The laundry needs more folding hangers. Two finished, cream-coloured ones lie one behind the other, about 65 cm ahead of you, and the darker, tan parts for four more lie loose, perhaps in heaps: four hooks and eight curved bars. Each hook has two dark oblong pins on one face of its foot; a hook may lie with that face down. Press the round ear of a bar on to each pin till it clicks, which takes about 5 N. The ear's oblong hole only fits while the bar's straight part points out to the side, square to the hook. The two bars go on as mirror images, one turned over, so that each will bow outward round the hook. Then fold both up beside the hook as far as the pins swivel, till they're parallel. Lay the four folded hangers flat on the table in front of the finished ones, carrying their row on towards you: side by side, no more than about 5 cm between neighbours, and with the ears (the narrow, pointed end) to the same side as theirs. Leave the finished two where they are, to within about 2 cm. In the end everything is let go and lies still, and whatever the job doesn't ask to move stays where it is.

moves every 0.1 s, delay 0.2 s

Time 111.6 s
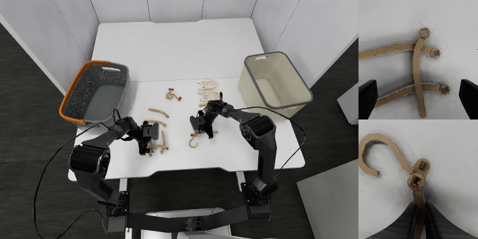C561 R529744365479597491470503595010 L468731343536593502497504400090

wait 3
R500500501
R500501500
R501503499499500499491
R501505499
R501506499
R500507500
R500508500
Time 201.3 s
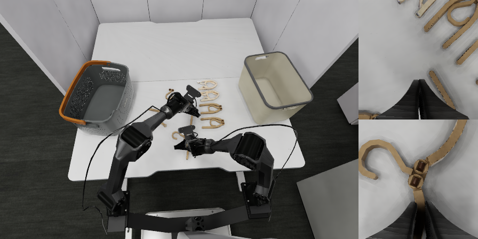C561 R511746351488588545597501524010 L514722389521589541577511437000

L512512488491503502500
L512509489493503501500
L512508489493503501500
L511508489494503501500
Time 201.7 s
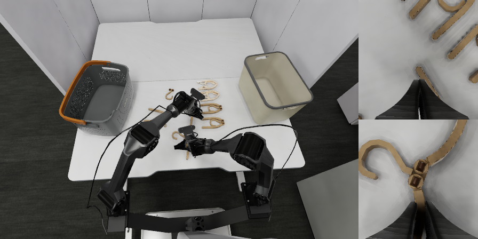C561 R511746351488588545597501524010 L518729387518594529576506435000

L510507489494503501500
L510505490495503501500
L509504491496503500500
L509503491496503500500
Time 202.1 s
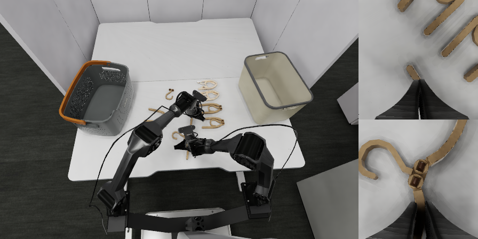C561 R511746351488588545597501524010 L520733385516596523575503434000

L509503491496502500500
L508501492497502500500
L507498493
L506497494
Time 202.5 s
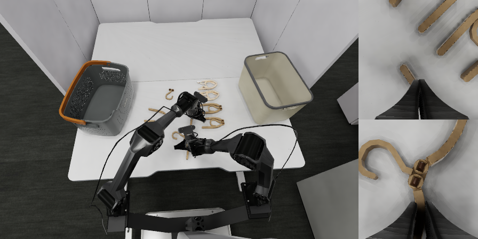C561 R511746351488588545597501524010 L521735384516597519574501433000

L506496496
L506496495
L506496495
L505496496
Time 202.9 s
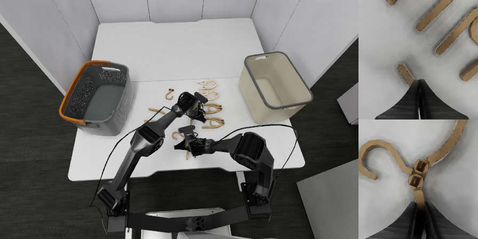C561 R511746351488588545597501524010 L521736384515597518574501433000

L503497498
L501497500
hold
hold
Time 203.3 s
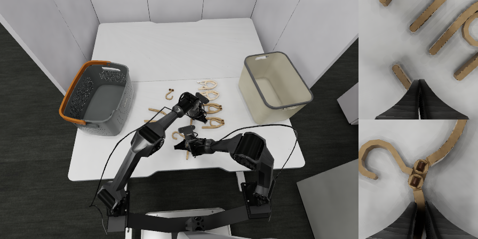C561 R511746351488588545597501524010 L523735383516597517573500432000

R500496500 L504509501
R500492500 L508520501
R500493500 L509527503
R500496500 L509531504
L507524505
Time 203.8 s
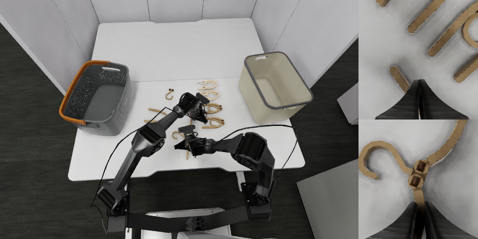C561 R511745352488588545597501525010 L524738383516597517573500432000

L505518505
R499499500 L498509507
R500499501 L492505509502501498500
R502499502500502500491 L485503513502503498500
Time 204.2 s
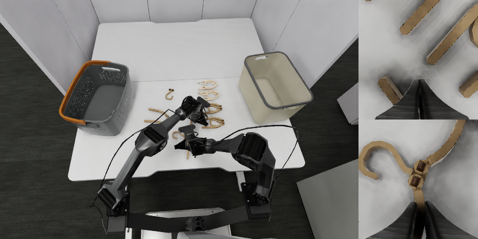C561 R511745351488588545597500525010 L525745383516597516573500431000

R503499503500503500491 L480501516502504498500
R506500504500505500491 L472497521503505497500
R509500505500506500491 L466498521504507496500
R511500506500507500491 L460498515505509495500
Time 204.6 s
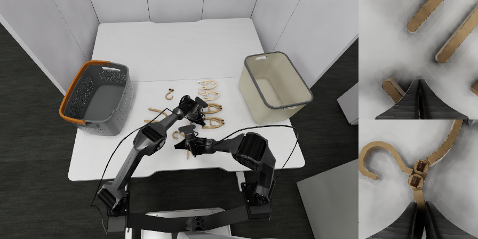C561 R512744352489588545597500524010 L522747385518597516569499428000

R513500507500508500491 L456499510505510495500
R511500505500506500491 L467499506504507497500
R513501505500507500491 L469500499503508496500
R514501506500507500491 L466500493503510496500
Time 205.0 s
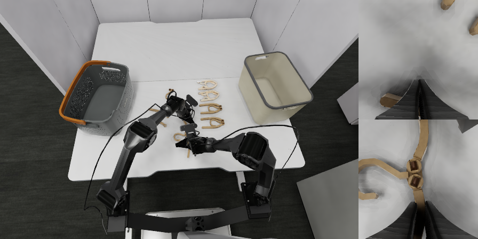C561 R514744353491588546598500519010 L510747388524595517561498421000

R517502507500509500491 L466500482504513495500
R519502507500509499491 L466500476504513495500
R520502507500509499491 L473500468504512494500
R519502507500508499491 L481500463504512494500
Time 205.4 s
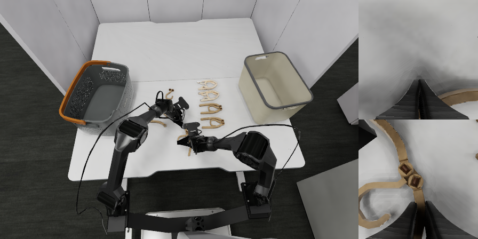C561 R516744355493588547599501512010 L500746384531594516551498414000

R518501507500508499491 L492501460503512494500
R517501506500507499491 L500501458503512495500
R513501504500505499491 L502501470502508497500
R513501504500506500491 L509500471502508496500
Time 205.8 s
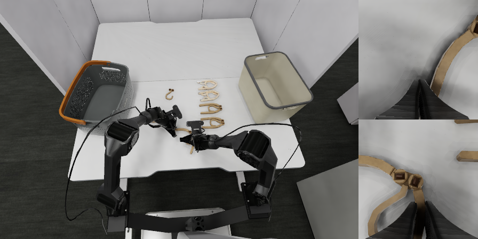C561 R521744358498588547600501504010 L495746372540590514538497408000

R514501505500507500491 L516499468502509496500
R511502504500506500491 L513500475502507497500
R511502503500505500491 L515500477501507497500
R510502503500505500491 L516500478501506497500
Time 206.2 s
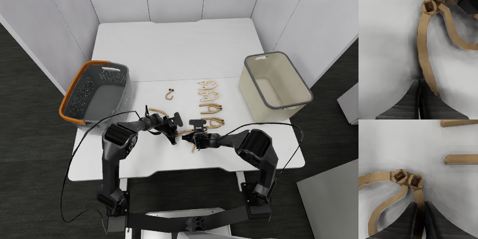C561 R524744359500588547600501498010 L499746362546588512529498404000

R510502503500504499491 L517500480501506497500
R510501502500504499491 L517500481500506497500
R507504501 L510500488500504499500
R505507501 L504501493
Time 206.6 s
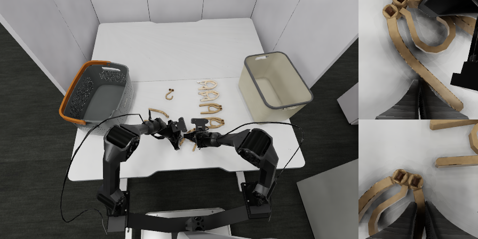C561 R526744361503588547600501494010 L505746356550586510522499402000

R504507500 L495497496
R504507499 L490493498
R503507498 L489492498
R503508498 L488491497
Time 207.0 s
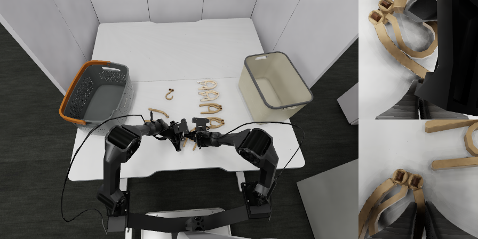C561 R527744361503588548600501491010 L507745355551586509519499402000

R503507498 L488492496
R503507498 L489493496
R503506498 L490493496
R502505499 L490494496
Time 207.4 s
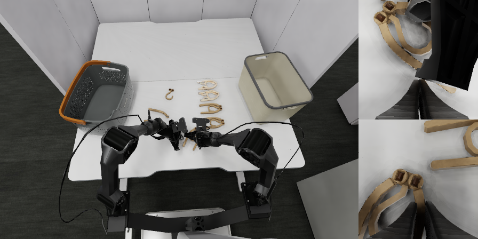C561 R527744361504588548600501491010 L505742354551586509518500402000

R500502500 L490494496
R500501500 L491495496
L493498496
L494500497
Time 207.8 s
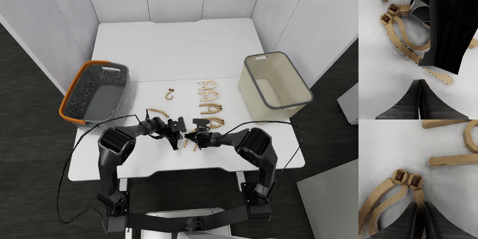C561 R528745361504588547600500491010 L503739354551585509518500402000

L494501497
L494501497
L494501497
L496501498
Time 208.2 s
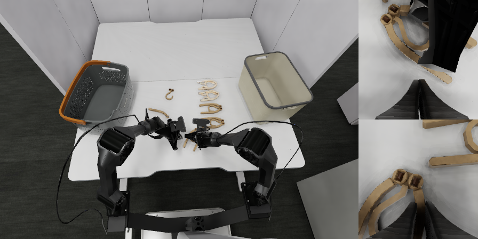C561 R528745361504588547600500492010 L503739354551586509518500402000

L498501499
hold
hold
hold
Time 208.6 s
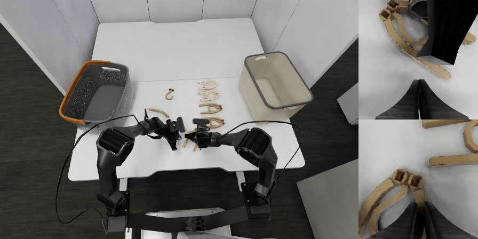C561 R528745361504588547600500491010 L502739353550586508518499402000

R500500500500500500514 L498491512500496499528
R500500500500500500510 L497483525501493498528
R500500500500500500507 L498482527502493498519
L498481533503492497500
L497482537503491497500
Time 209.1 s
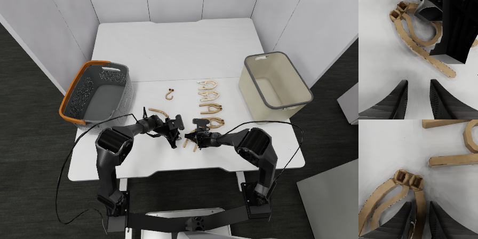C561 R528745361504588547600500491020 L501737357551586510523498403026

L497482541502489497500
R500490500 L495486544502488497500
R500480500 L495492543501488497500
R500472500 L494495542501489497500
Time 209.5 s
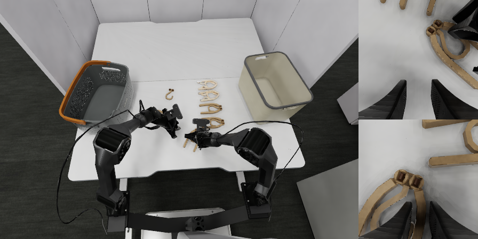C561 R528745361504588547600500492020 L499730369552583519533501406028

R499470501500496497540 L494497544501489497500
R497472502499492495540 L493498545502488496500
R497475501498489493540 L493500545502488496500
R497481500498487493540 L493502545502488496500
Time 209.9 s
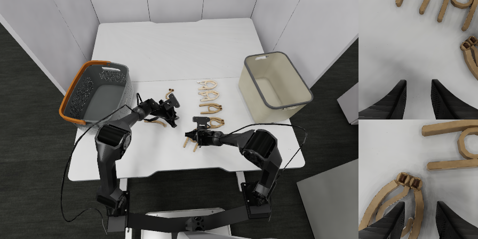C561 R528739361504588547600498494044 L497727383552581527545501411028

R497485499498487492533 L493503547502487496500
R496489499498487492516 L492504547502487496500
R496489500498487493500 L491507548503487496500
R496490500497487493500 L490510548503487496500
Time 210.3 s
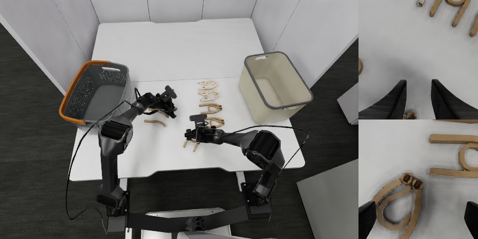C561 R528735361506589545599489509097 L494727396552578534556500417028

R496491499497487493500 L490511547504487496500
R495491499497486493500 L490515546504487495500
R495492499497485492500 L490518546504487495500
R496492499497486493500 L491517541503488495500
